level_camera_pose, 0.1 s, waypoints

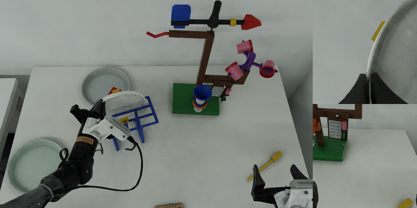R 299 700 204, 1 34 94, 100 -2 -1, 87. L -164 709 405, 13 20 97, 63 73 -24, 2. Camera 912, 0 87 50, 100 0 0
R575675301501534594600498499087 L459677351513520597563573476002

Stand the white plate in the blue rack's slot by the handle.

R575675301501534594600498499088 L458681351511520597563575478000
